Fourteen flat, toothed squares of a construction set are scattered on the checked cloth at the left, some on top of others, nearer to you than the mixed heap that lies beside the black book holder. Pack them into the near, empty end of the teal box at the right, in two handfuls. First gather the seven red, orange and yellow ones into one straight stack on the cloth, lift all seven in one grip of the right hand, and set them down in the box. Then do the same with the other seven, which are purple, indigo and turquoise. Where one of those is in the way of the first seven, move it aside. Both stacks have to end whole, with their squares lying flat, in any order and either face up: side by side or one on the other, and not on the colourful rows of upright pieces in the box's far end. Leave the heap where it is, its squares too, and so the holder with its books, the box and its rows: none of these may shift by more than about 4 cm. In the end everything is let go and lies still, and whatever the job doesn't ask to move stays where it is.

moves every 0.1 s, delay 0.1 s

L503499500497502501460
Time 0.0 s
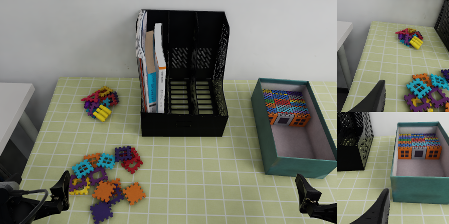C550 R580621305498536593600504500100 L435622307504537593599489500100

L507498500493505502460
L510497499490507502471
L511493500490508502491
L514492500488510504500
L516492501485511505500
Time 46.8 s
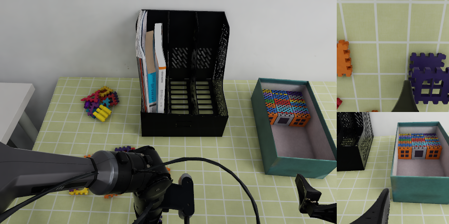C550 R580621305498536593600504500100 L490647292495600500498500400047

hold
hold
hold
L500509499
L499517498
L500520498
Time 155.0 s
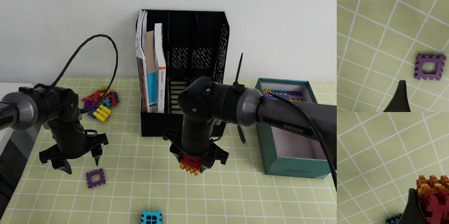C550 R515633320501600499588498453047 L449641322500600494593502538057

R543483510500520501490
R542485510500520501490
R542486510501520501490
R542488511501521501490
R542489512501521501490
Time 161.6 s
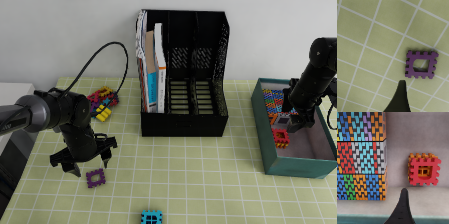C550 R580631353500600502493502400062 L454643322500600494593503538057

R500489497
R500489496502500500500
R500488496
R500487496503500500500
R500491496
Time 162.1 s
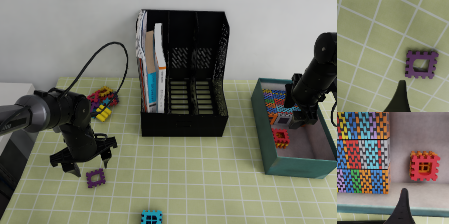C550 R580627353500600506493506400062 L454643322500600494592503538057

R500494496
R500497496
R500497496
R500497496
R500498496
R500500496
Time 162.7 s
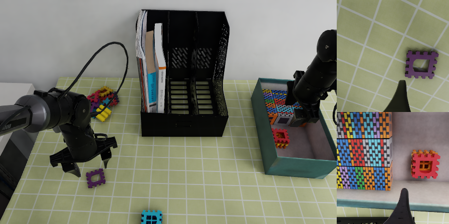C550 R580625353500600508493508401062 L454643322500600494592503538057

R500501496
R500501498
hold
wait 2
L499515501500501500500
L498530501500503500500
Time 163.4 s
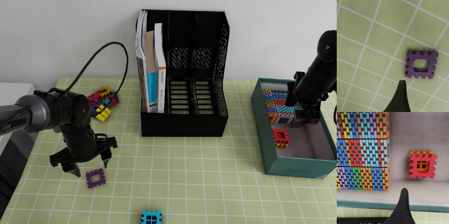C550 R580625352500600507493507401062 L454643322500600494592502538057

L497529501500503500500
L498526501
L499523502
L499519501
L499514501
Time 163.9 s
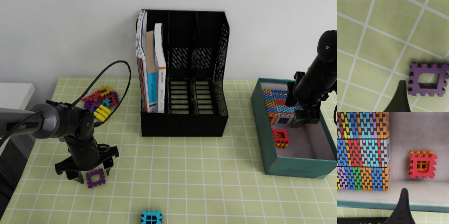C550 R580625352500600507493507401062 L453653322500600495593502536057

L499508500
L499505500
L499504499
L499503499
L498502499
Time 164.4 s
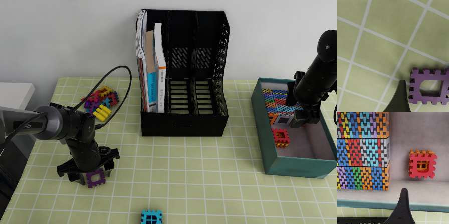C550 R580625352500600507493507401062 L453656322500600495593502536057

L498502499
L499502499
hold
L499501500500500500479
L499501500500500500479
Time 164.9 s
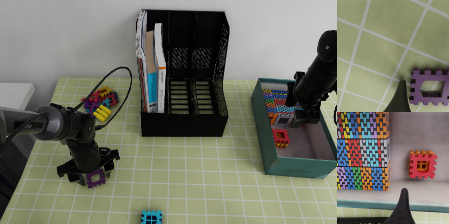C550 R580625352500600507493507401062 L453656322500600495593502535052

L499501500500500500489
L499501499500500500489
L499500499500500500489
L499488499
L499476500
L506465496500503500490
L513459492500506500490
L522463485500508500490
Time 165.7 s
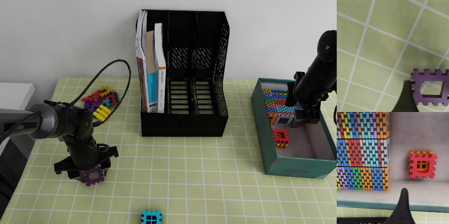C550 R580625352500600507493507401062 L454651321500600495594502534046

L529469480501510500490
L533476477501509500490
L535480477501509500490
L536483476501508500490
L536485476501508500490
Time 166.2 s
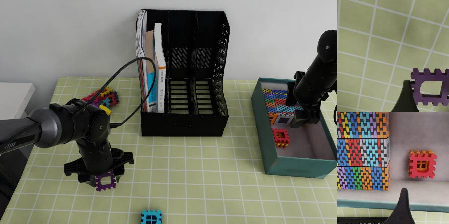C550 R580625352500600507493507401062 L464642313499600494597502522046

L537487475501508500490
L537488475501509500490
L537490475502509500490
L534491477502508500490
L524493484501505500490
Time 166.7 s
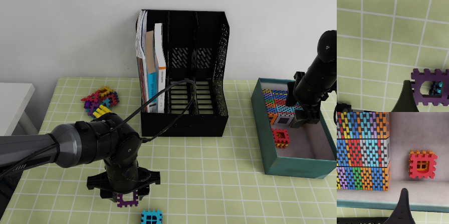C550 R580625352500600507493507401062 L480639301499600495600502508047

L520495487501504500490
L518496488501504501490
L518496488501504501490
L516496490501504501490
L512496492501503500490
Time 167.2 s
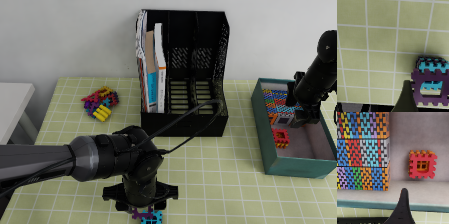C550 R580625352500600507493507401062 L488639295498600495600502502047

L509498495501503500490
L507500496
L507502497
L508502498501502500490
L508503498
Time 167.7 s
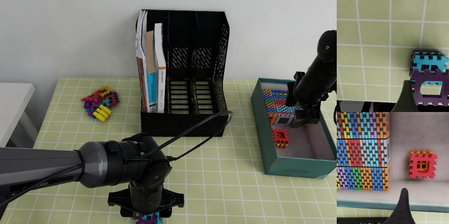C550 R580625352500600507493507401062 L490640293497600495600503499047

L507501499
L507498500
L506497501
L505496501
L505496501
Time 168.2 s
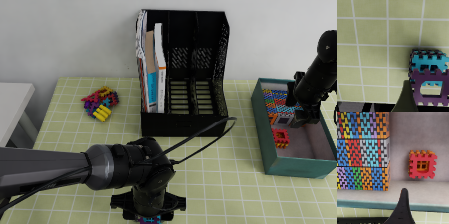C550 R580625352500600507493507401062 L491642292496600494600504499047

L505496501
L504496502
L503497502
L501498501
hold
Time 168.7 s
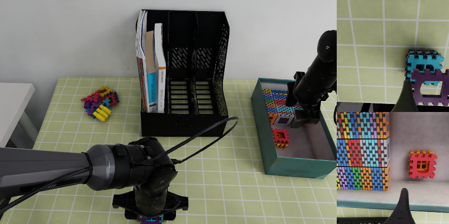C550 R580625352500600507493507401062 L492641292497600495600503498047

hold
R488499492500493500500 L499508499
R475499484500487500500 L498517498
R466500477499482499500 L497521498
R462500476500479499500 L496521498
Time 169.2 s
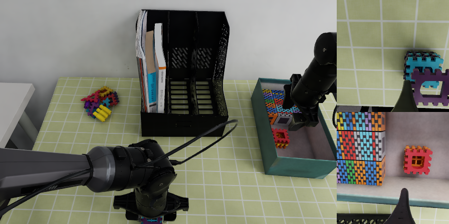C550 R576625349500600506499506400062 L492643292498600496600502498047

R462501476500479499500 L497515498
R463501476500479499500 L497511498
R463502477501479499500 L497507498499500501514
R463502477501479499500 L497506498
R463502477501479499500 L496494498499500501505
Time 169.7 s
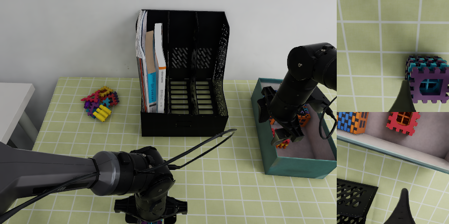C550 R560625338499600503527503404062 L492647292498600496600502498054

R464502478501479499500 L496483498
R464502478501479499500 L487475498
R465503478501479499500 L476471499
R465503478501479499500 L464477499
R465503477501479499500 L455484499
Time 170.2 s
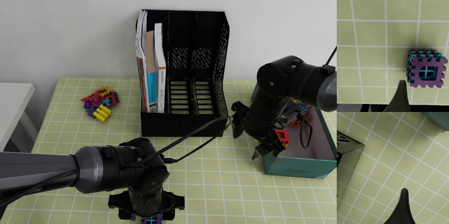C550 R544626327499600502552502415062 L490639292500600497600500499056

R464503477501479499500 L451491498498500503500
R464504477501479499500 L450494498498501503500
R464505478501479499500 L451496498498501502500
R464506479501479499500 L451498497498501502500
R463506480501479499500 L451499497
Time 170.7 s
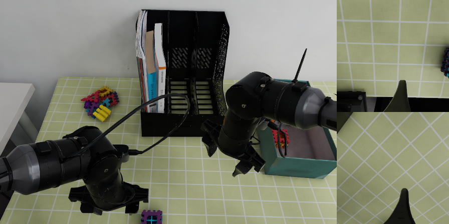C550 R530628316499600500573501432062 L472634293500600497600500499056

R461505480501479499500 L451500496498501502500
R461505480501479499500 L451501496498502502500
R461506480501479499500 L452502496498502502500
R462506479501479499500 L454505496498502502500
R462506479500479499500 L456508495498502501500
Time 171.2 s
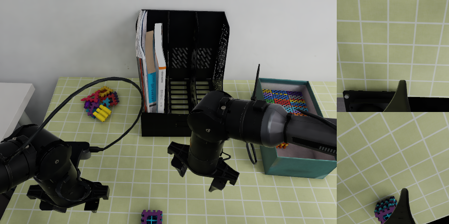C550 R516629308500600500588500452062 L455633294500600498600500500056

R463506479500479499500 L471511495498502501500
R464506478500479499500 L485512495498502501500
R476505485500485499500 L496509496
R479505486500486499500 L498506498
R480505486500487498500 L498504498
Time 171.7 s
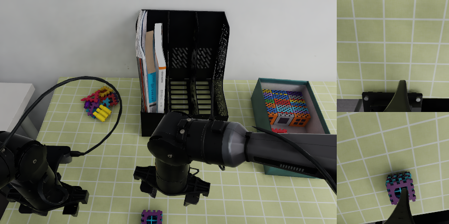C550 R500632298500600500598500478062 L445636293499600496600501498056

R479505487500487499500 L498503498
R485504489500490499500 L498503497
R488505492500492499500 L498503497
R489505493500492499500 L499503498
R489505493500492499500 L499502499
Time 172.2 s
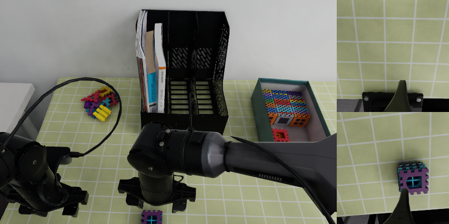C550 R494634294501600499599499490062 L444637293499600496600501498056

R490504493500493499500
R492504494500494500500
R494503496500495500500
R496505498500496499500
R497507499
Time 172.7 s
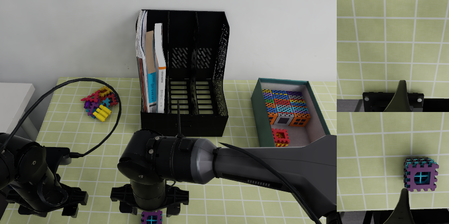C550 R491635292501600499600499496062 L444637293499600496600501498056

R497508499
R498506499
R498505499
R498504499
R499504499
R499504499
R499503498
R499503499
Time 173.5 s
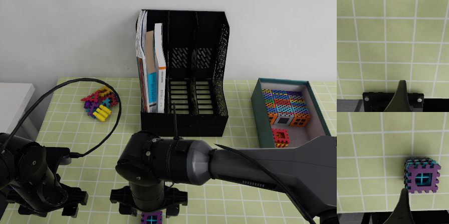C550 R491636292503600499600497497062 L444637293499600496600501498056

R500502499
R500502500
hold
hold
hold
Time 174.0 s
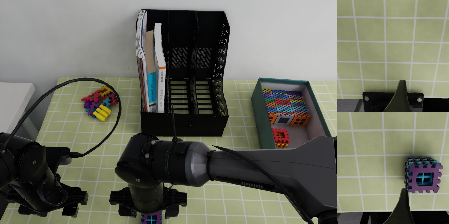C550 R491637292503600499600497498062 L444637293499600496600501498056

hold
R499515499
R499527498
R499527498
R499525499
R498521501
R498519501
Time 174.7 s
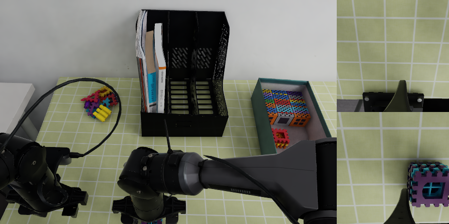C550 R491646291503600499600497499062 L444637293499600496600501498056

R499515501
R500512501
R500510501
R500509501
R500509501
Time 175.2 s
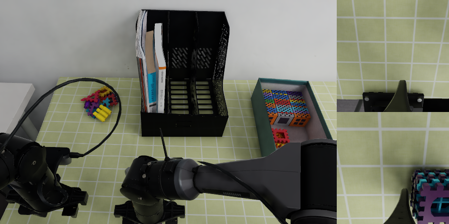C550 R491652291503600499600497499062 L444637293499600496600501498056

R500509501
R500509501
R500507501
R500504501
hold
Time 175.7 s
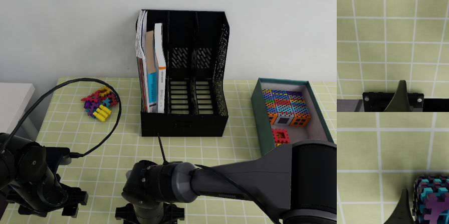C550 R491656291503600499600497500062 L444637293499600496600501498056

hold
hold
R500501501500501500468
R500501501500501500468
R501500500500501500481
R501500500500501499484
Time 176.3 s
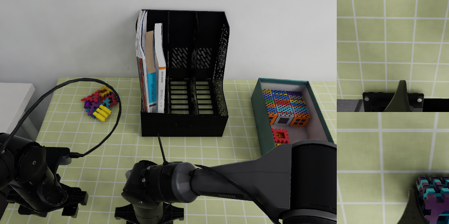C550 R491656291502600499600498499047 L444637293499600496600501498056

R501500500500501499484
R501500500500501499484
R501490500
R501480501
R504468503500506500490
R507456506500512501490
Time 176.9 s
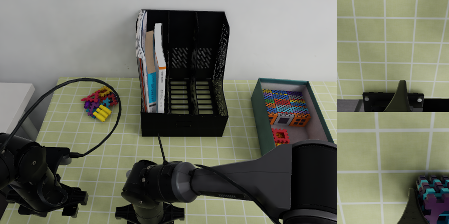C550 R491656291503600499600497499047 L444637293499600496600501498056

R513453512500516502490
R520456517500518502490
R526462520500519501490
R531468520500519501490
R535474520499519500490
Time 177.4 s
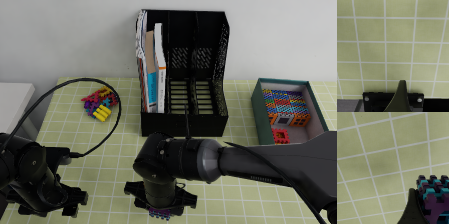C550 R497640297502600499597498477047 L444637293499600496600501498056

R537476521499519500490
R537479522499519500490
R537480522499519500490
R537482521500519501490
R538483521500519501490
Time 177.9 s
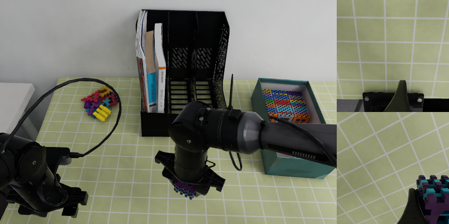C550 R511633307502600499588498453047 L444637293499600496600501498056

R538484521499518501490
R538485521499518500490
R538486521499518501490
R538487520499519501490
R538488520500519501490
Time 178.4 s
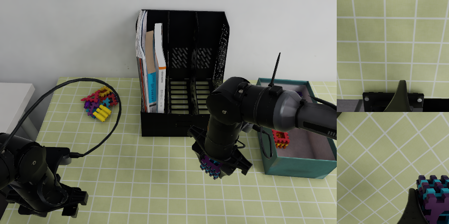C550 R527629317502600499573498432047 L444637293499600496600501498056

R537489520500518502490
R537489520501518502490
R538489521501518502490
R537490520501518502490
R537491521501518502490
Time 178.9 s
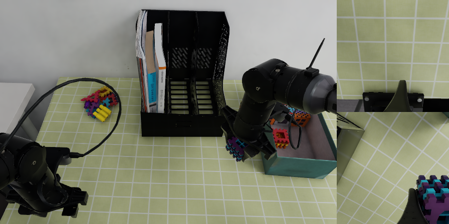C550 R542627327501600500554500416047 L444637293499600496600501498056

R536491521501519502490
R536490522502519502490
R535490524502519502490
R535492524502518502490
R535494524502518502490
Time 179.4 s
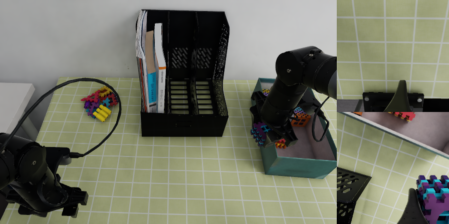C550 R558626337500600503530502405047 L444637293499600496600501498056

R534495523502518502490
R522495517501513502490
R519496516502511502490
R517496515502510502490
R518496515502510502490
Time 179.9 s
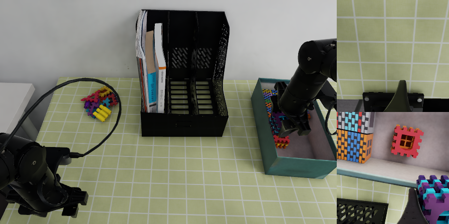C550 R569626344501600504512504401047 L444637293499600496600501498056

R514495513502509502490
R511496511502507502490
R509496510501506502490
R508496510501506502490
R507496509501505502490
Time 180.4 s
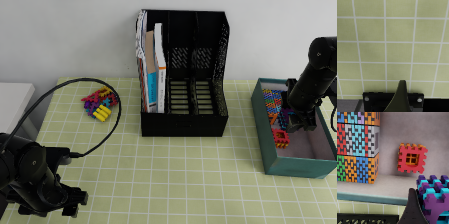C550 R576627348501600504501504400047 L444637293499600496600501498056

R506496508501505502490
R506497507501505502490
R506496507501505502490
R503496506502504501490
R501495505502502501490
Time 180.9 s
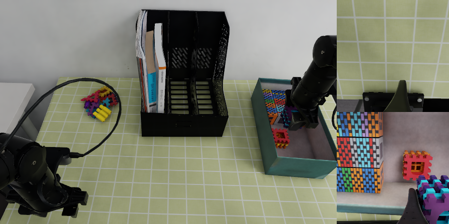C550 R579628350501600504495504400047 L444637293499600496600501498056

R499494504
R499495503
R500495503
R499495503
R500495503
R500496502
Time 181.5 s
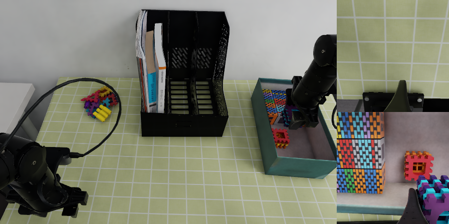C550 R580627351501600505494505400047 L444637293499600496600501498056

R500498501
hold
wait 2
R500514499496500500490
R500529499491500500490
R500539499492500500490
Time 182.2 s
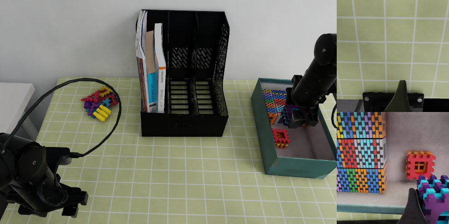C550 R580628351500600504493504400047 L444637293499600496600501498056

R500542499495500500490
R500536499
R500531499
R500523498
R500518497
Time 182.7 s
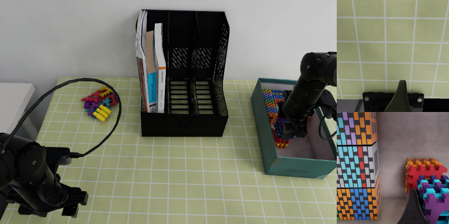C550 R580641351500600498493498400047 L444637293499600496600501498056

R500513497
R500510497
R500508497499500500517
R500507496499500500517
R500506496498500500512
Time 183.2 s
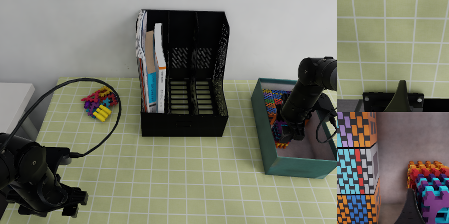C550 R580644352500600499493499400050 L444637293499600496600501498056

R500506496
R500505496
R500504497
R500503497
R500492498
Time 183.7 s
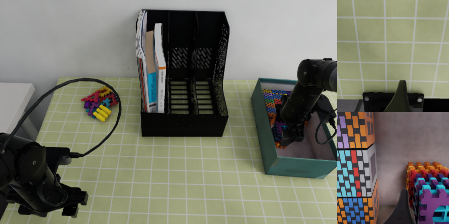C550 R580645351500600498493498400062 L444637293499600496600501498056

R500481499
R500467501
R500455501
R500448502506500500500
R500447501511500500500
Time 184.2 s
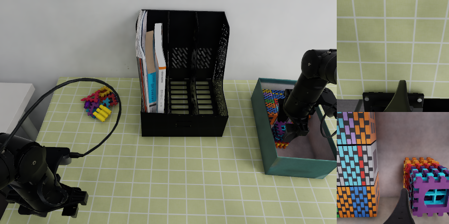C550 R580639351500600497493497400062 L444637293499600496600501498056

R500461501509500500500
R500476501506500500500
R500488500
R500491500
R500492500
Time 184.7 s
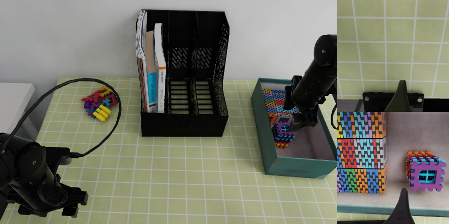C550 R580627352500600505493505400062 L444637293499600496600501498056

R500492500
R500493500
R500495501
R500497501
hold
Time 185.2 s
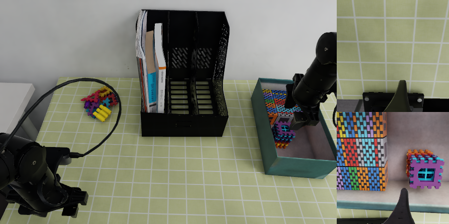C550 R580626351500600506493506400062 L444637293499600496600501498056

hold
hold
hold
hold
hold
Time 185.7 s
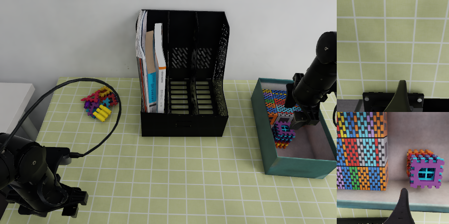C550 R580625352500600506493506400062 L444637293499600496600501498056

hold
hold
hold
hold
hold
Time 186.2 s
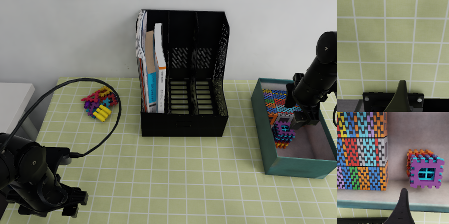C550 R580625352500600506493506400062 L444637293499600496600501498056

hold
hold
hold
hold
hold
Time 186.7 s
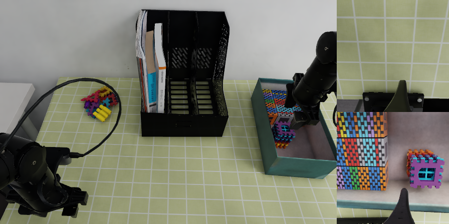C550 R580625352500600506493506400062 L444637293499600496600501498056

done
